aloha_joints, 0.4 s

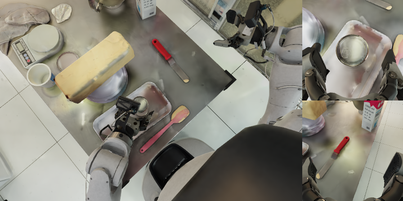R joints -95 -70 149 -118 -13 -49 73, 355 -445 216, 89 37 -24, 38 -92 0, 121. L joints 69 -67 -52 -123 55 -13 -57, 350 -52 124, 37 -76 -54, -89 -45 1, 98. Camera 229 -2 796, 16 -15 -98, -68 -74 0
[1.209, -1.164, -0.907, -2.155, 0.964, -0.223, -0.990, 0.81, -1.659, -1.230, 2.601, -2.062, -0.230, -0.849, 1.267, 1.00]

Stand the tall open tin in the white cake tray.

[1.350, -0.969, -1.061, -2.270, 0.845, -0.332, -0.873, 0.82, -1.659, -1.230, 2.601, -2.062, -0.230, -0.849, 1.267, 1.00]
